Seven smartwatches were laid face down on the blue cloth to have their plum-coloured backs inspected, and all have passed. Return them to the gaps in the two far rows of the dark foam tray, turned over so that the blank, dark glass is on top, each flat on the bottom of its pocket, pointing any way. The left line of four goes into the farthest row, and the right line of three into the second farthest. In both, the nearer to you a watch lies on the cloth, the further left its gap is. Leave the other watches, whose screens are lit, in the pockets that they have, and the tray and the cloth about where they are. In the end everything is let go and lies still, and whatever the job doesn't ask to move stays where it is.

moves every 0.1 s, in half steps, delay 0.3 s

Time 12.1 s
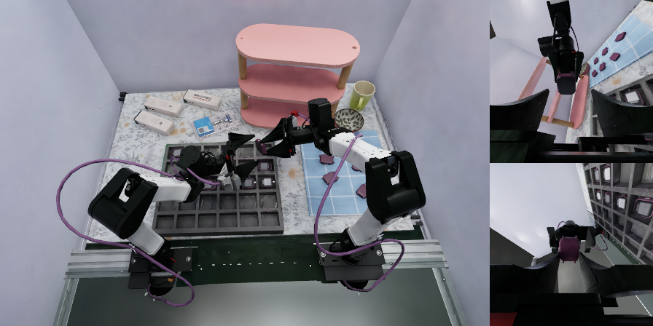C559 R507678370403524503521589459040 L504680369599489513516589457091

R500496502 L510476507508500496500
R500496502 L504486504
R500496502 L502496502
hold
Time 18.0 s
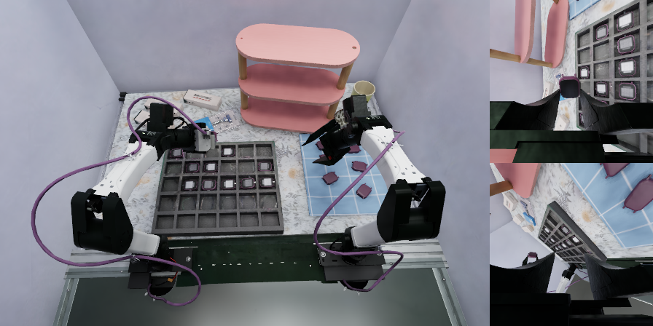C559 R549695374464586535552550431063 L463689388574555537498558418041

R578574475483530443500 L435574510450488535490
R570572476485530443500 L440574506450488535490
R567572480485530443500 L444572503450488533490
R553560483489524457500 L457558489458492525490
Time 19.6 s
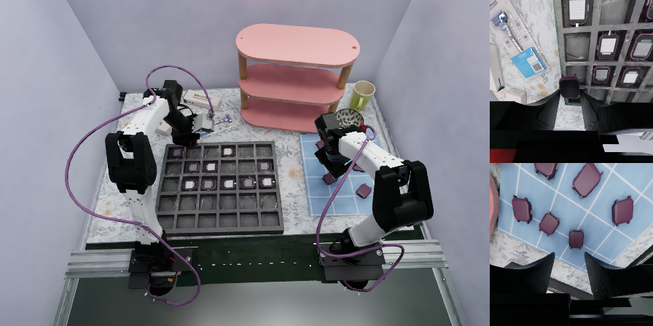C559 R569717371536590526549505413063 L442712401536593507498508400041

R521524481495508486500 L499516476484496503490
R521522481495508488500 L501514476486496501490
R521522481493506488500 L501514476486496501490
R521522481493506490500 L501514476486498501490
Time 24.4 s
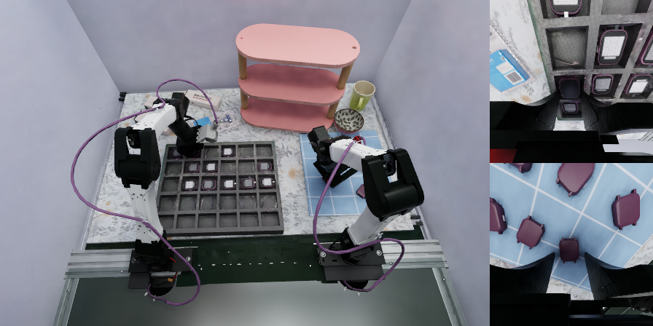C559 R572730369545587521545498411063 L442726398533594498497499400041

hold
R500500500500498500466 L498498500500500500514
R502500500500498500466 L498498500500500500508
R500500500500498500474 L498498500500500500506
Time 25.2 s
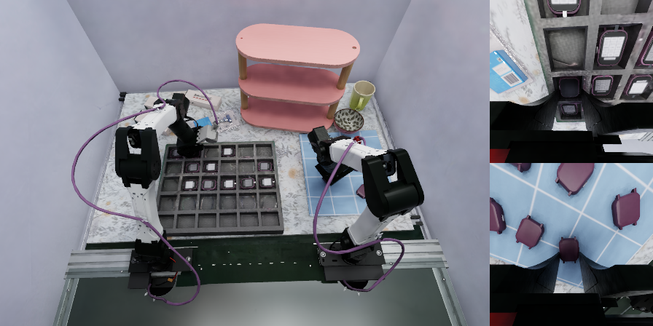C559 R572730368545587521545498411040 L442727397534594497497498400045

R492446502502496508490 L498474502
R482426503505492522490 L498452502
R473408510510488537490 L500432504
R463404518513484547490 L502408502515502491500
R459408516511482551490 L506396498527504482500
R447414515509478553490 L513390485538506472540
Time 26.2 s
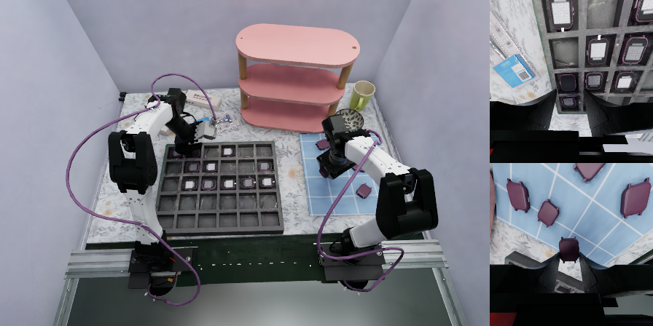C559 R565716369518595527551515415040 L445716395540591503495505400071

R419408517514474559490 L548412477551512459500
R417406517516474559490 L554414473551512459500
R415406517516474559490 L560412470553514459500
R413406517519474557490 L566414468553514459500
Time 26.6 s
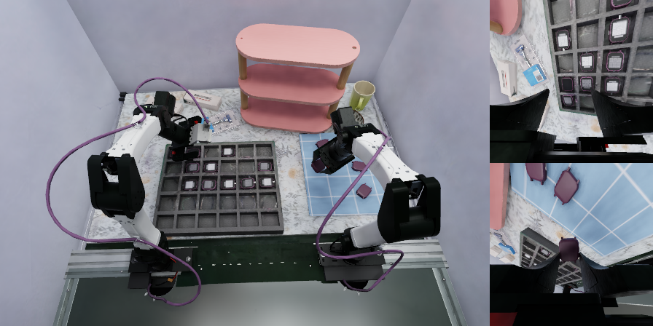C559 R556708369491595529553529421040 L449704388556581518493525404090

R413406517519472557490 L570416466551514457500
R435422520519478545490 L557430481538510466500
R431420522521476545490 L559434482536510466500
R424422523521476547490 L561434480538512464500
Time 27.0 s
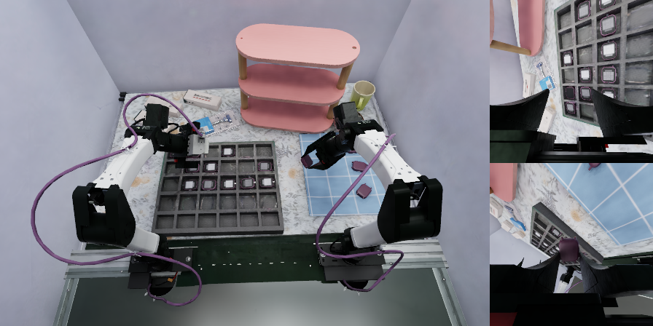C559 R545700370465589528552544426040 L456696380570566529494546411090

R437430522520478539490 L549450481530510470500
R430428524519476543490 L556440475534512468500
R425424521519474549490 L561428480540512464500
R415420521521470555490 L572432470542516461500
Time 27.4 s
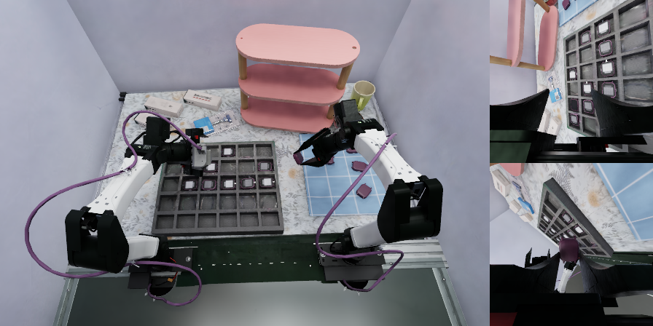C559 R537694370447580527548555432040 L465691375580550532495559419090

R409418516522468559490 L576426465545518459500
R411420513520468561490 L573412478547516455500
R413422509520466561490 L571408484549516455500
R420434501516464561490 L567408492547516455500
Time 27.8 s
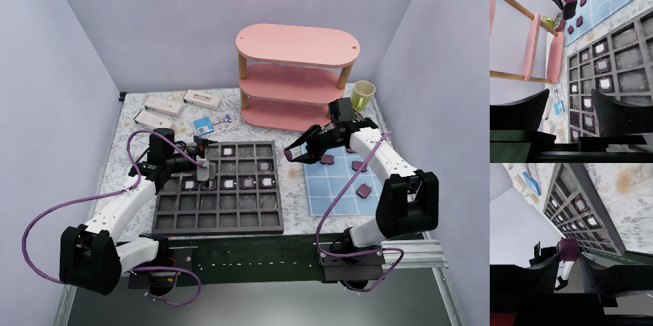C559 R528690371431569524545566439040 L474688368589535530498569428090

R426442495514462559490 L560408496547516457500
R429446488517462557490 L554418505545514459500
R431446484517462557490 L548426507542514461500
R451448485515470545490 L539434510538512464500
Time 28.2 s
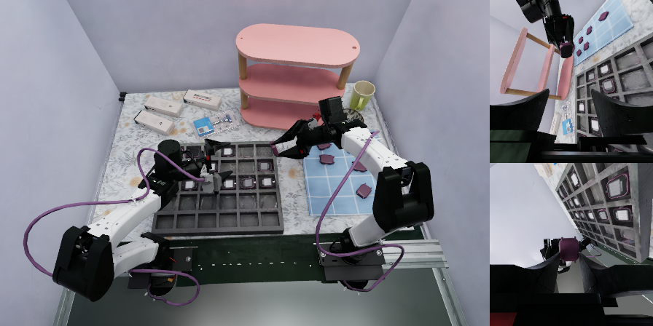C559 R517684372415549517535578449040 L485682364596514524503580441090

R470450492514480533490 L531436510536510466500
R490454497513488521490 L537442516530504474500
R496462498511490517490 L541448519523500479500
R498470496507492512490 L535454518517498485500
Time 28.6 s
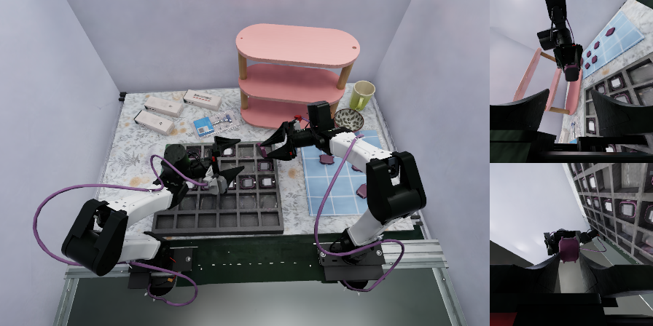C559 R507682370405531505525586455040 L493679365599499516509587451090

R500474496505492510490 L532450528515494485500
R500480496505494508490 L526448538515490485500
R500486498504496504490 L526454538513488487500
R502490500 L516458533511488489500
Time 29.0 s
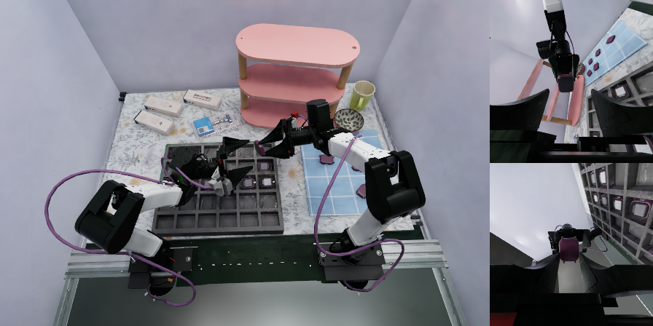C559 R506679370403526504522588458040 L500680364599494509510589455090

R502494502 L512460531511488489500
R502496502 L508460531511488489500
R502498504 L512466531511488489500
R502498504 L512468531511488489500
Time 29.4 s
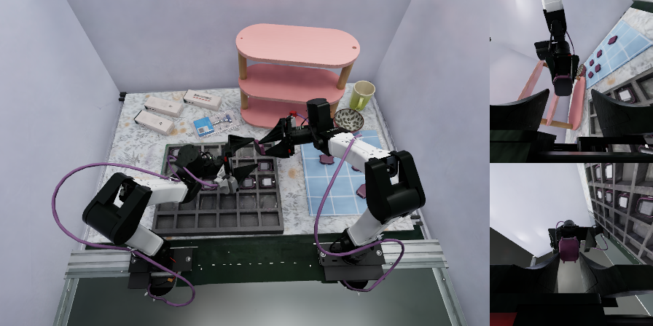C559 R506677369403523501520589460040 L503680366599493508510589456090

R502496504 L512466531513488487500
R502496504 L510462531513488487500
R502496504 L506456528513488487500
R500496504 L502450526513488487500
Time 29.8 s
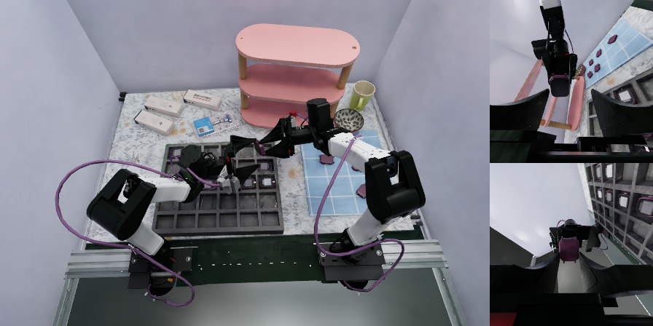C559 R506677369403523501520589460040 L505682366599493509510589455090

R500498504 L503450524513488489500
L501452524511488489500
L501452524511490489500
L501458522511490491500
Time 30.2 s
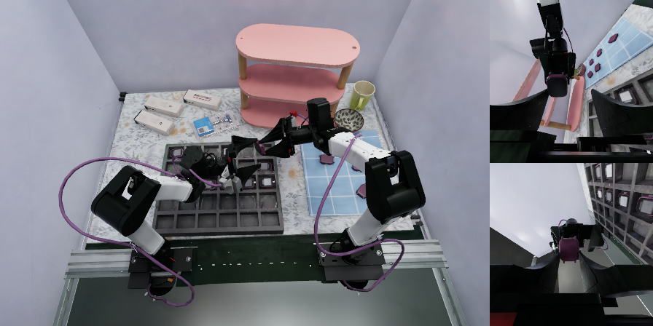C559 R506677369403523501520589459040 L506683367599492509511589456090

L499470514506492492500
L498486508502496496500
L498494502
hold
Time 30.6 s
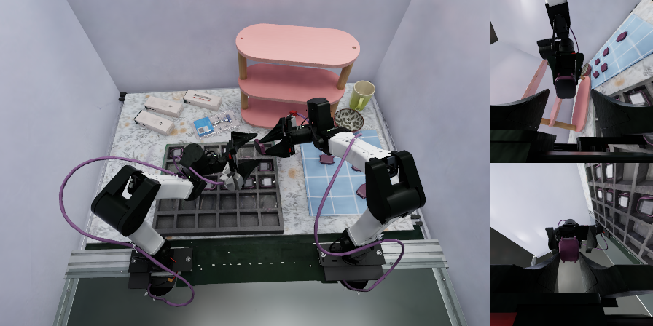C559 R506677369403523501520589460040 L506678370599488512516590460090

hold
hold
L496498494
L493496490
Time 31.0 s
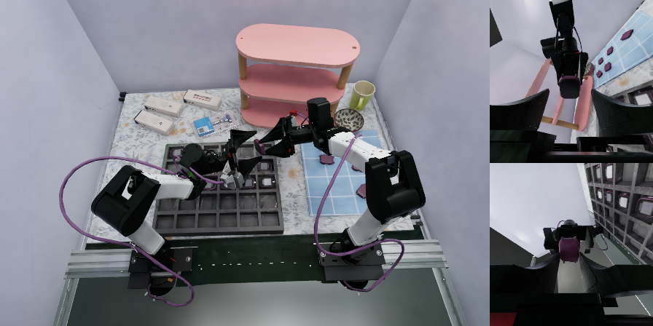C559 R506677369403523502521589460040 L506677371598487514517591461090

L493496492
L493498492
L494508494
L496512494
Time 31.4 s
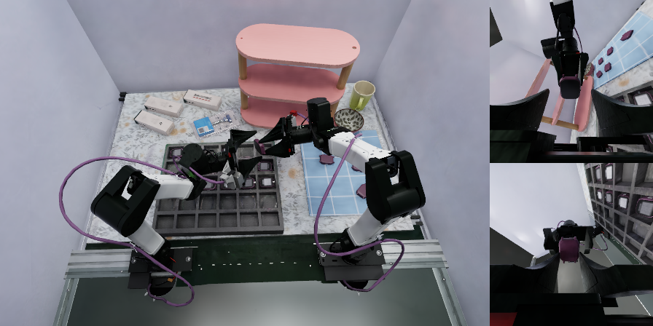C559 R506677369403523502521589460040 L506676370598486514518591461090

L496514494
L496514496
L496512496
L496512494
L496512494
L496512496
L498512498
L500510500
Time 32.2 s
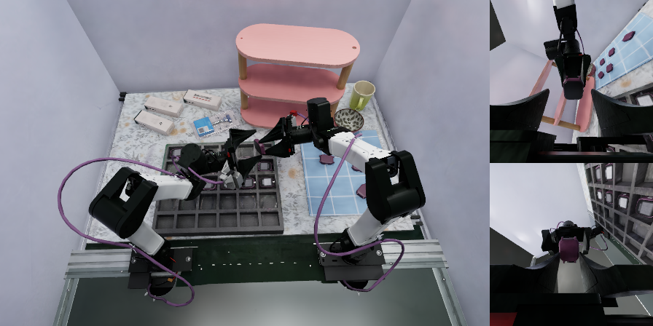C559 R506677369403523502521589460040 L505675370598486513519591462090

L500506500
L500504500
hold
hold
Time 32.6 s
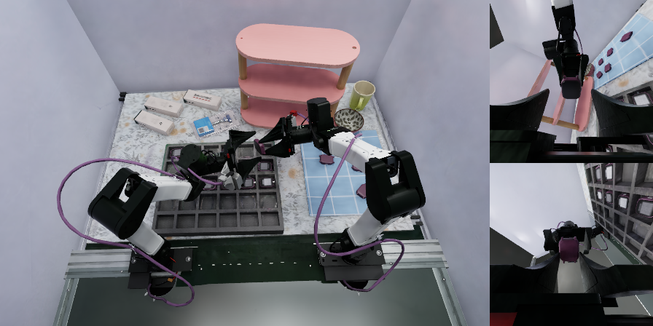C559 R506677369403523502521589460040 L505676369598487513518590461090

hold
hold
L500500502500498500460
L500500502500498500460
L500500502500498500460
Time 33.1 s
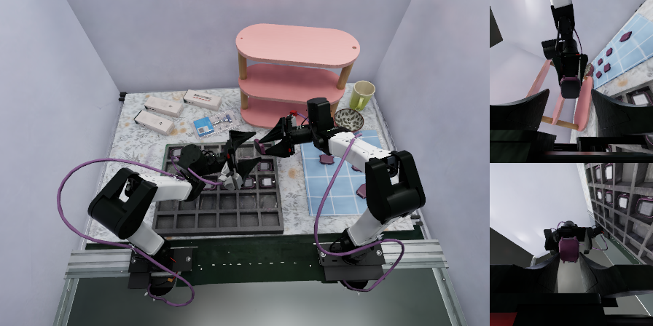C559 R506677369403523502521589460040 L505676369598487513517590461090

L500500500502500500476
L500500500502500500480
L500498500502500500489
L500498500502500500489
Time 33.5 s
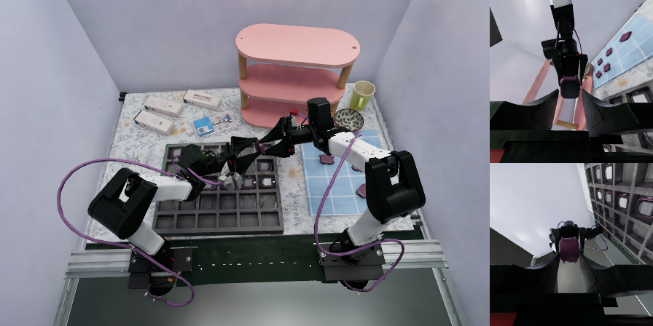C559 R506677369403523502521589460040 L505677369598487513517590461045

L500498500502500500489
R500500498500500500525
R500500498500500500525
R500500500500500500521
hold
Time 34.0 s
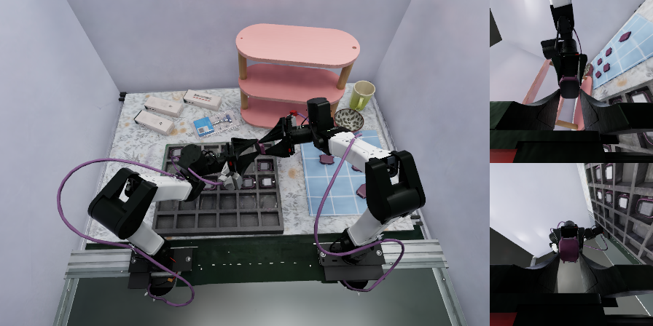C559 R506677369403523502521589460041 L505677369598487513517590460041

hold
hold
hold
R522502499508498496500 L482500495496496504490
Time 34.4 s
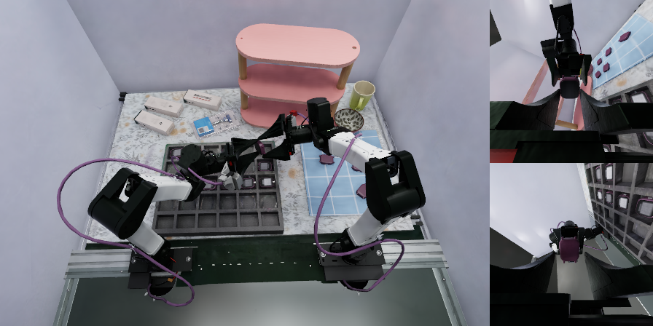C559 R506677369403523502521589460063 L505677369598487513517590460041

R544504499516496493500 L464502492492494507490
R560508498529492488500 L452504491483490515490
R563510492537486484500 L450506499479486519490
R561516482541480480500 L451522509470484526490
R560526476541476478500 L455542515462482532490
R566538476540474476500 L452554525458480533490
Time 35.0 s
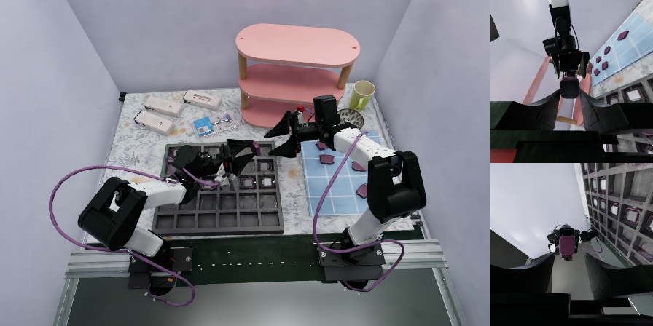C559 R512677373404527506524592469063 L501675367598490516516590459040

R567550480536474474500 L454546533458480533490
R571558482534474472500 L452536539462480534490
R571560482534474470500 L452534539462480534490
R573558482536472468500 L450536539464480534490
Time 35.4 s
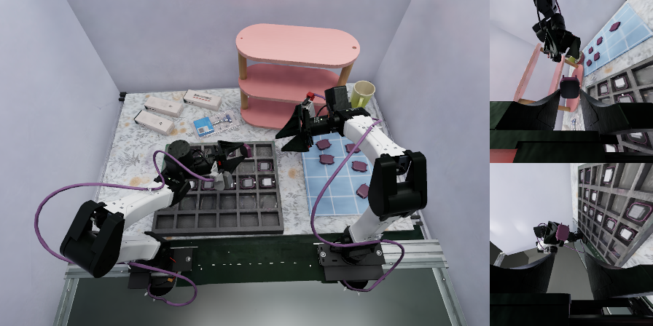C559 R521677373406534507534594496063 L493679367597505524508584447040

R573556486536470468500 L450538537464482534490
R573558488536468468500 L449542541464482534490
R575558491534468468500 L451546543462482534490
R573560490532466468500 L451554545462482534490
